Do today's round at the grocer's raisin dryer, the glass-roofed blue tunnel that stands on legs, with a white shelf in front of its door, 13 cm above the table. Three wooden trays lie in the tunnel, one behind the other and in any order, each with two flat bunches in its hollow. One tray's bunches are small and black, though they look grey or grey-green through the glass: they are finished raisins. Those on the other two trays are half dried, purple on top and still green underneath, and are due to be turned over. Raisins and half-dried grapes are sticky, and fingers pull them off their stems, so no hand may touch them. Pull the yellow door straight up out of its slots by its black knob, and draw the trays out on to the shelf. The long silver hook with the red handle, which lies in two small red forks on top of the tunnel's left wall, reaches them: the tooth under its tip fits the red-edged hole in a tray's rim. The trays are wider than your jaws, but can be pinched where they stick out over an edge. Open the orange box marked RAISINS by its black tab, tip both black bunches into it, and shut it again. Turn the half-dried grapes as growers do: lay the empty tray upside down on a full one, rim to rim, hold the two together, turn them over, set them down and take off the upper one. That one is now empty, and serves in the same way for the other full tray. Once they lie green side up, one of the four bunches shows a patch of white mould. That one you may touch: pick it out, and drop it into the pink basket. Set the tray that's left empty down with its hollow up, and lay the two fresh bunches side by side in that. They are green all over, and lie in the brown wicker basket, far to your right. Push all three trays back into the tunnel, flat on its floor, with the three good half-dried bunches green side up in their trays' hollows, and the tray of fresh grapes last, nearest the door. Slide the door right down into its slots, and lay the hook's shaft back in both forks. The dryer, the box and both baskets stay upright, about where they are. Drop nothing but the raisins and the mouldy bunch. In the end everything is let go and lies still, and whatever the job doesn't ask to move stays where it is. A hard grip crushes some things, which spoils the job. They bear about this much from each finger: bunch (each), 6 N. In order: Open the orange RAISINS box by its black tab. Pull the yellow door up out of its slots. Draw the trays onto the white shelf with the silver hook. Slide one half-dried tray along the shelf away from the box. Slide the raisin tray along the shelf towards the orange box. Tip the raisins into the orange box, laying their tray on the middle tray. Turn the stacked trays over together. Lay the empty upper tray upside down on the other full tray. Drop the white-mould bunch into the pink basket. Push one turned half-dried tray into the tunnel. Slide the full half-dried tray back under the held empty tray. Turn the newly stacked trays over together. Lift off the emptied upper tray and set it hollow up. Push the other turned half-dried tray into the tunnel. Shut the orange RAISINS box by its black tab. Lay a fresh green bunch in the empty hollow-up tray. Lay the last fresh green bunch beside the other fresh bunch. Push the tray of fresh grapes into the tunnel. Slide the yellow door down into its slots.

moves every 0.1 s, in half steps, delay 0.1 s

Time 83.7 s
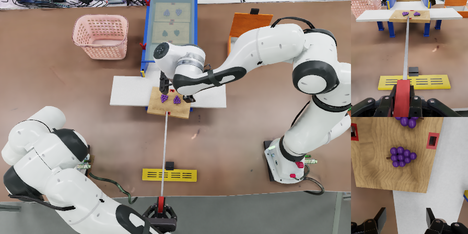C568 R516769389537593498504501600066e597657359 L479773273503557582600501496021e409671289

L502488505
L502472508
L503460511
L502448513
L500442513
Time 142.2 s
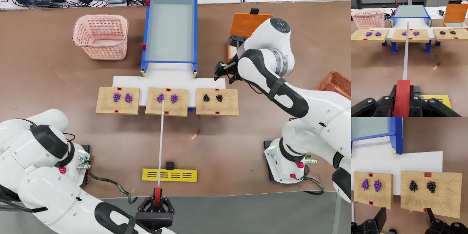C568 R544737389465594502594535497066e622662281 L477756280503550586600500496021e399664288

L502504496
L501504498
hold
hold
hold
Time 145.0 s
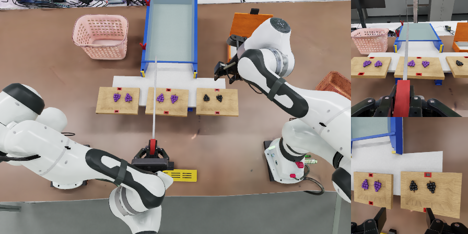C568 R544737389465594502594535497066e622662281 L472747328500542591600501499021e387650311

L477510576489506499490
L477510579489506499490
L477510588490508497490
L480510571490506497490
L476512573489506496490
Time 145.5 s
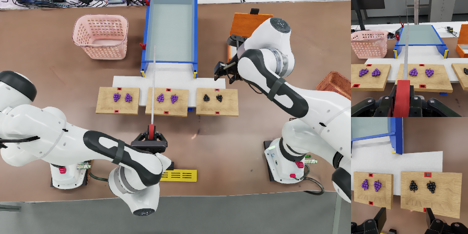C568 R544737389465594502594535497066e622662281 L470747343500542591600502499021e382648318

L477510576489506496490
L476510585490508497490
L478512565490506497490
L476512569488506498490
L477512572489506496490
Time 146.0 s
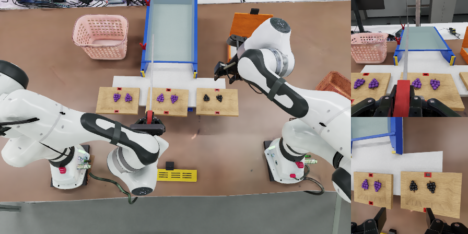C568 R544737389465594502594535497066e622662281 L468747358500542591600502499021e378646325

L478510582490508497490
L479512564490506497490
L478512565489506496490
L479512568489506496490
L479512580489506496490e442498532
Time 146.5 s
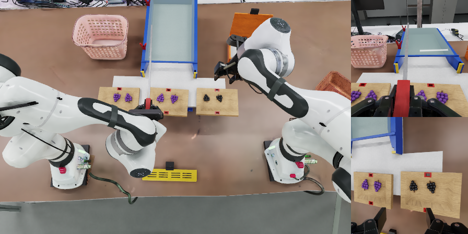C568 R544737389465594502594535497066e622662281 L466747373500542591600502499021e374646330

L480512562489506496490e448498524
L479512564489506496490
L479508564491506495490
L480508571493508496490
L482510554491506495490
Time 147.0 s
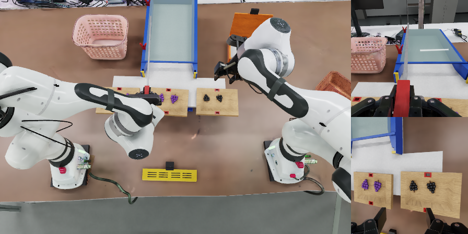C568 R544737389465594502594535497066e622662281 L464748388500542591600502499021e370645333

L480512557490506497490
L482510563490506497490
L480510574491506495490
L482510554491506495490
L480512557489506494490
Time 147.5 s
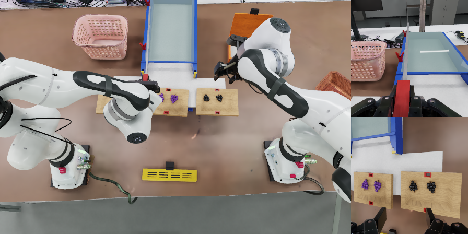C568 R544737389465594502594535497066e622662281 L461748403500542591600502499021e368645336

L484510559489506494490
L484510571491506495490
L485510553490506497490
L487508557490504497490
L493508562491506495490
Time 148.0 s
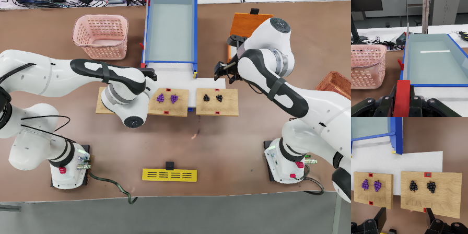C568 R544737389465594502594535497066e622662281 L458748417500543591600503499021e366646338

L496506575491506495490
L496508557491504495490
L495510563493504496490
L500512566493504496490
L501514578493504496490
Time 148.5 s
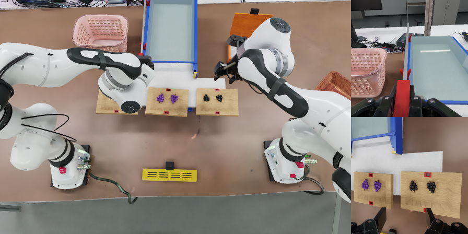C568 R544737389465594502594535497066e622662281 L455748430501544590600502498021e366646340

L502514558493504496490
L500514562495504497490
L502514567495504497490
L504514550493504496490
L504514543493504496490
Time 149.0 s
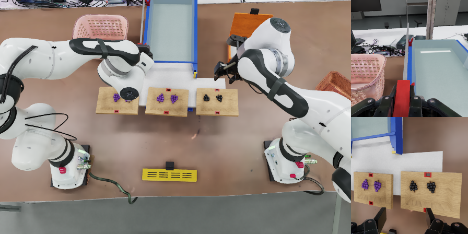C568 R544737389465594502594535497066e622662281 L453748444501544590600502498021e370646341

L506514535494504494490
L508514518494504494490
L510514508494504494490
L510524499494504494490
L511532492492504493490
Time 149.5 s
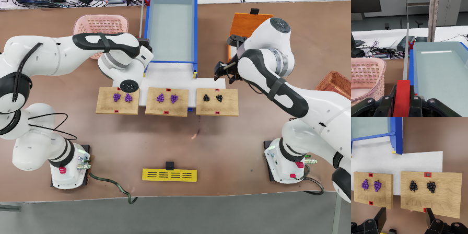C568 R544737389465594502594535497066e622662281 L453748451501543590600503498021e375647341

L509544491492504493490
L507554492493502492490
L507558492493502492490
L507562492493502492490
L508562493493500492490
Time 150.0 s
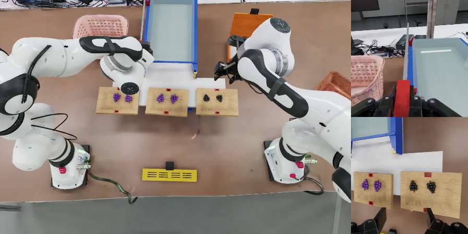C568 R544737389465594502594535497066e622662281 L453753451501543590600504497021e380648341

L507562495493500492490
L507558495491500491490
L506554494491502491490
L506542494491500491490
L504530493491500491490
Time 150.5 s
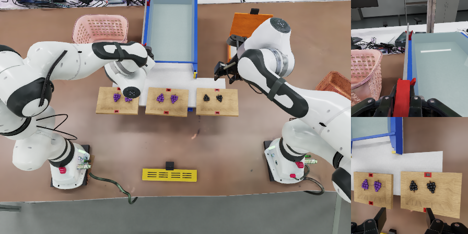C568 R544737389465594502594535497066e622662281 L453760451501543590600505496021e388650340

L503524490491500491490
L501522489491500491490
L500522488491500491530
L500522488491500491530
L499520490491500491530
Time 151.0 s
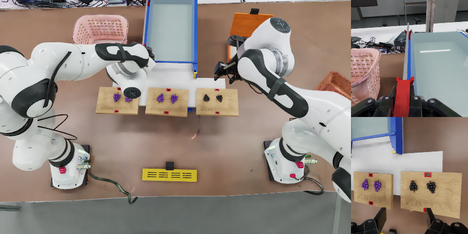C568 R544737389465594502594535497066e622662281 L454762451502543590600503496025e390650340

L499516490494500494522
L499510490496500498513
L500506491498500499505
L499504493
L498502495
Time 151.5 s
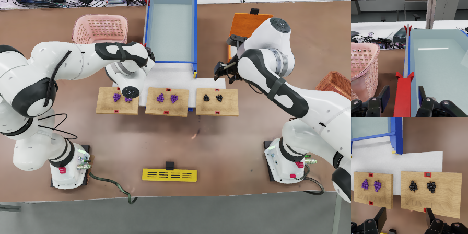C568 R544737389465594502594535497066e622662281 L454764450503546589600500496051e389650341

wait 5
L498494495
L497490489
L496484477
L498478467
L496466457
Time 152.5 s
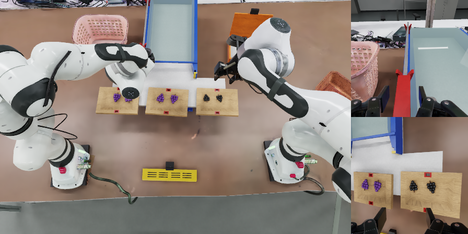C568 R544737389465594502594535497066e622662281 L454764449504546589600500496051e388650341

L494460449
L491446438
L488436430
L486430426
L484430425
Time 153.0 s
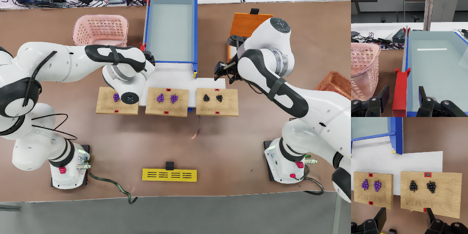C568 R544737389465594502594535497066e622662281 L455758441504545589600499496051e379648340

L480442437
L480454448e416494495
L480472466e444496494
L481484481499498506500
L482490490499498506500
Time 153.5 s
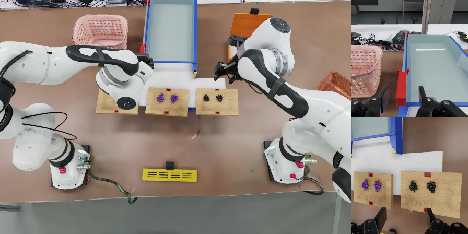C568 R544737389465594502594535497066e622662281 L455750432505546589600498495051e366646339

L484494496499498506500
L486494497499498506500
L489494496499498506500
L490494497
L493494496
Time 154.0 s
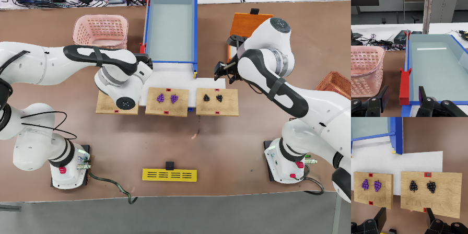C568 R544737389465594502594535497066e622662281 L454749431504546589600500496051e364646339

L496498498
hold
hold
hold
hold
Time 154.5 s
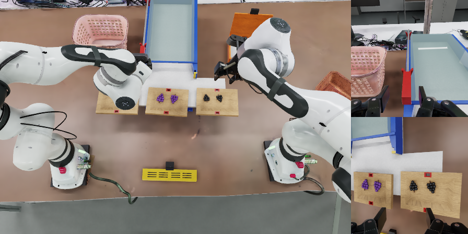C568 R544737389465594502594535497066e622662281 L453749431503546589600501496051e363646339

L499500502e503500499
L490502501497496501500e498500499
L478504502494492503500e492500498
L463504500488488505500e483500498
L452504501485486508500e472500496
L439504499479484509500e463500493
L429504493474482511500e453502490
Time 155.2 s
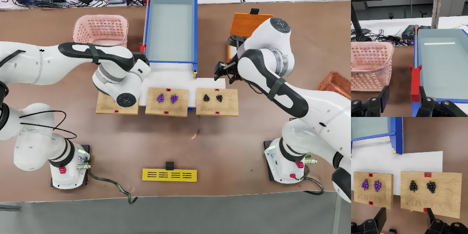C568 R544737389465594502594535497066e622662281 L447750431496552586600504502051e361646339

L421506486467482510500e446502486
L417506480463482509500e440504481
L416506470459482507500e436504476
L418504462456484506500e432506470
L423502453453488502500e432508463
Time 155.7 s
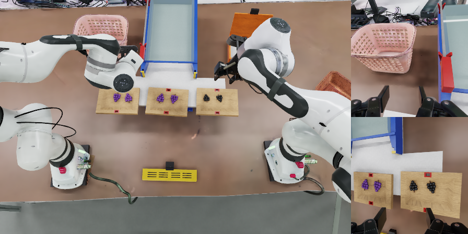C568 R544737389465594502594535497066e622662281 L433752428481569570598513514051e353646336

L431500447452490496500e433510456
L440498440450494491500e434512450
L450492436450498487500e437514445
L461488433451500482500e440516438
L473482433452504479500e445518434
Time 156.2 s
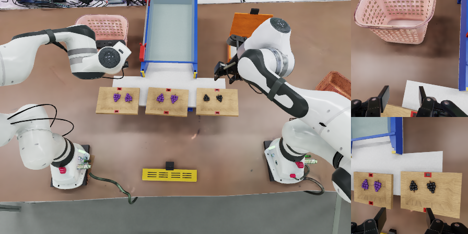C568 R544737389465594502594535497066e622662281 L421753417479589541598516515051e342648328

L484476434457506474500e451520430
L493470437462508470500e457522429
L502466442468510467500e463522425
L508462447472512464500e470524426
L514458453477512462500e476524428
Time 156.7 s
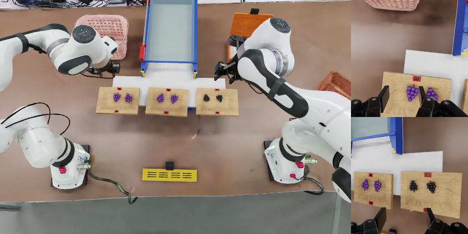C568 R544737389465594502594535497066e622662281 L419749404497599514600502507051e334651316

L518456459482512463500e482524429
L520454468488510464500e488522434
L521456475491510466500e492522439
L519458481494508469500e497520446
L516462488496506473500e501516453
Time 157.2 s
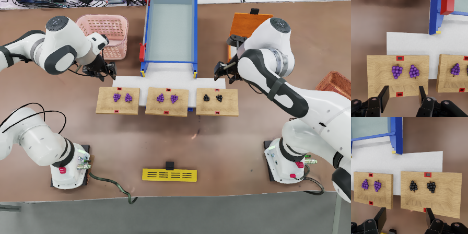C568 R544737389465594502594535497066e622662281 L423741395521598501598479499051e331655304

L513468493498504478500e503514461
L510476499500502484500e505510471
L505484503501500489500e506506481
L502492505501498494500e506502489
L500498509
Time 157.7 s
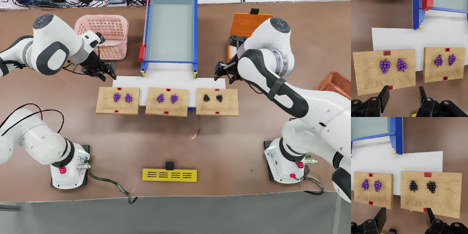C568 R544737389465594502594535497066e622662281 L426736392533594498594467494051e331658297

L499500511
L498500512
L498500512
L498500512
L501500510
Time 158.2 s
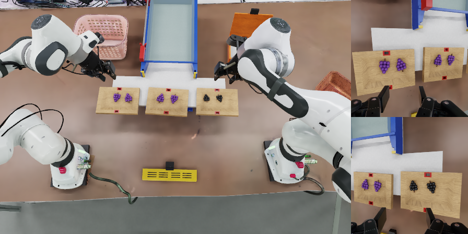C568 R544737389465594502594535497066e622662281 L426735392534594498594466494051e331658296

L502500508
L505500507
L505500507
L505500507
L504500505
L504500505
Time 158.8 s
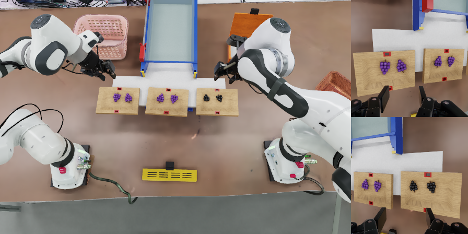C568 R544737389465594502594535497066e622662281 L425735393534594499594466495051e331658296

L504500502
hold
hold
hold
hold
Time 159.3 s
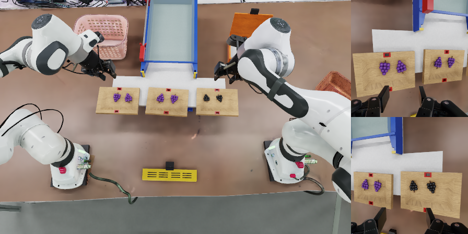C568 R544737389465594502594535497066e622662281 L426736394534594499594466496051e331658297

hold
hold
R500500500500500500487
R500500500500500500487
R500500500500500500490
hold
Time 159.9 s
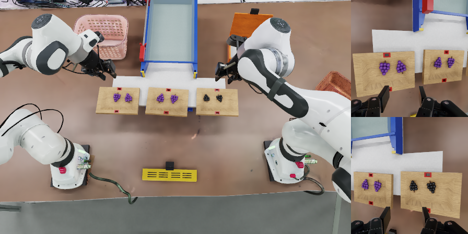C568 R544737389465594502594535497053e622662281 L426735394534594499594466496051e331658297

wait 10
R500504496498500499500e501498503
R502514483495496493500e506492510
R506528464490492485500e514484521
R510546444484486475500e524474536
R519564424481480464500e534462555
R526578407477474454500e538450576
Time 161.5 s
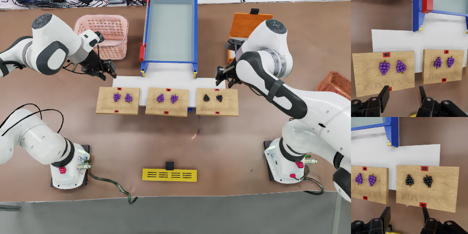C568 R545740384471596496596529499053e623661283 L426735394534594499594466496051e331658297

R538586398476468444500e539444596
R551590394478462436500e532438613
R565588397482458429500e519438629
R579582406488454423500e504440639
R590574424496450416500e484444646
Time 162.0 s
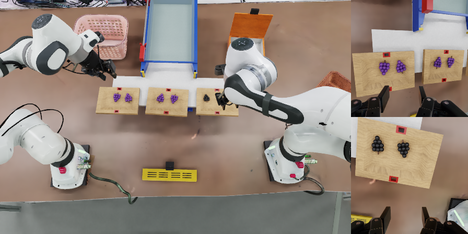C568 R555756364510598482598493518053e629654295 L426735394534594499594466496051e331658297

R593562446506446414500e463452651
R589552471516442413500e439460649
R575542496528436415500e417472644
R557532517540430419500e395484630
R528524536547424426500e377498613
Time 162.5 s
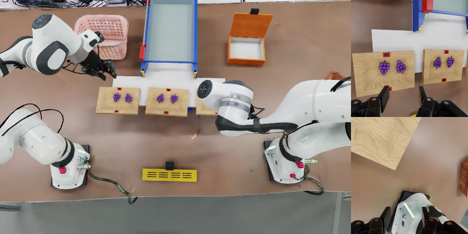C568 R574765355562578503569443544053e625648314 L426735394534594499594466496051e331658297

R497516546555420437500e362510591
R464514549559416446500e354524566
R433512543562414457500e349534543
R408514532563412468500e350544521
R388516517560412478500e354552500
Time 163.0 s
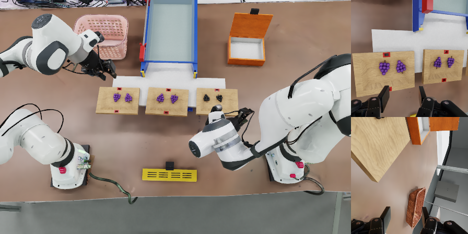C568 R575765362569541559520410539053e607649326 L426735394534594499594466496051e331658297

R377522499555412487500e366558482
R373524483549416493500e378560470
R377528467543422496500e392560459
R386530458534430500500e406558455
R401532455529440502500e424552456
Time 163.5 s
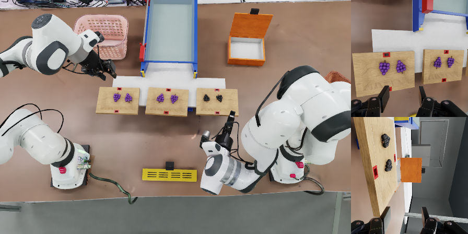C568 R556765362531512594500401512053e588656324 L426735394534594499594466496051e331658297

R422530460521452503500e440546460
R443528471515464501500e455536469
R462524482509476500500e469526478
R474520490505484498500
R481518494503488499500
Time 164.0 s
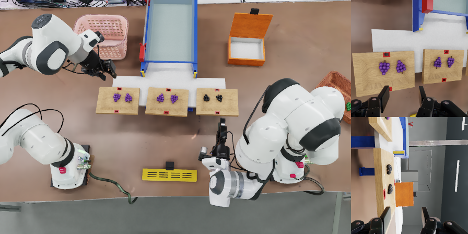C568 R546767356510501600500400501053e580661319 L426735394534594499594466496051e331658297

R482518495501490498500
R483518493501490498500
R485518494501490498500
R488518493501492498500
R492516493499494497500
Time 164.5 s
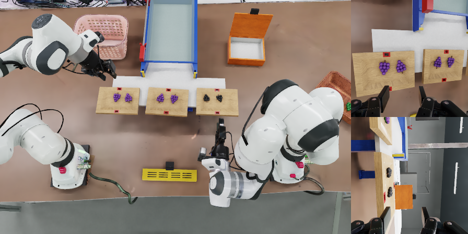C568 R544767356507500600500400500053e579662319 L426735393534594499594466496051e331658297

R496512495
R498508499
R499504502
hold
hold
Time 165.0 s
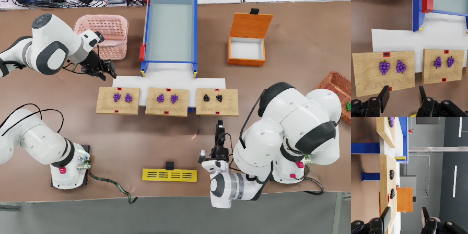C568 R543769355505499600499400499053e578663318 L426735393534594499594466496051e331658297

hold
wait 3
R502506505
R501514507
R502532513
R502550517
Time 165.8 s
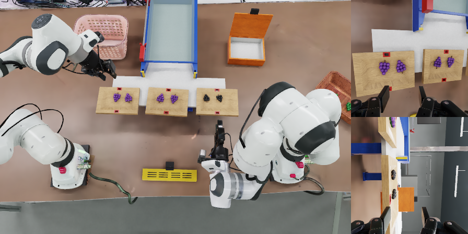C568 R543770356505501600500400501053e577664318 L426735393534594499594466496051e331658297

R504564523
R504572527
R503562536
R504548543
R502530547
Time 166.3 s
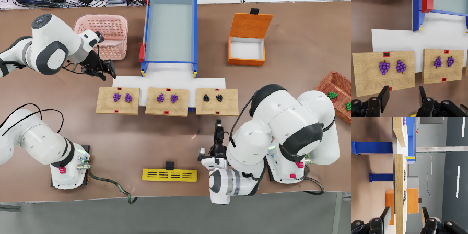C568 R543779360504501600500400501053e572668319 L426735393534594499594466496051e331658297

R504518548
R504510543
R507506538
R509506534
R511504531
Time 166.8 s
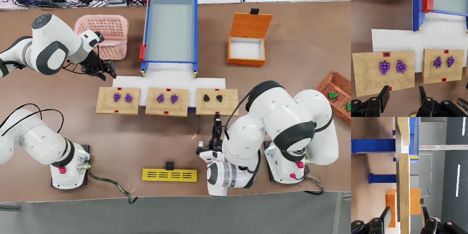C568 R543781368506500600500400500053e570670322 L426735393534594499594466496051e331658297

R511502522
R510502515
R508500507
R507500504
R507500504500500500460
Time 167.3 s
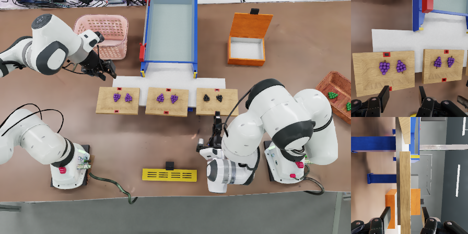C568 R543782371506500600499400500053e570670323 L426735393534594499594466496051e331658297

R507500504500500500460
R507500504500500500460
R505500503499500502460
R504500502499500502470
R500498500500500500479
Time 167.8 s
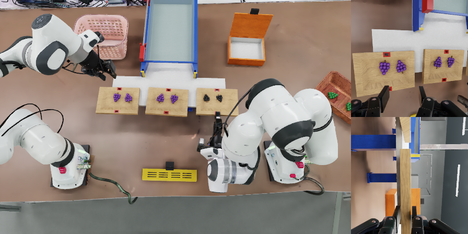C568 R544782371506500600499400500019e570670323 L426735393534594499594466496051e331658297

R500498500500500500483
R500498500500500500484
R500498500500500500484
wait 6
R498490499
R498482499
R499464497
R499446497
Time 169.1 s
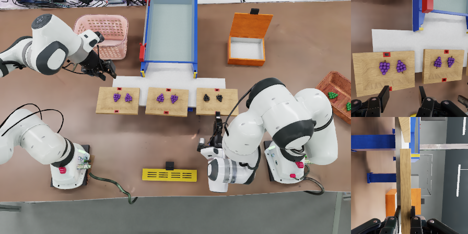C568 R544781372506501600500400501017e571669324 L426735393534594499594466496051e331658297

R501418494
R501394489
R505382487
R510378485
R514396487
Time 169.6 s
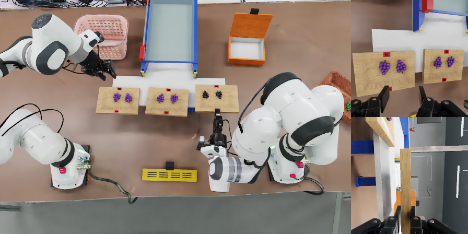C568 R542769370504501600501400501017e580661323 L426735393534594499594466496051e331658297

R515416490
R515446494500504496490
R514470496500504496490
R514486496498506495490
R510494494498506495490
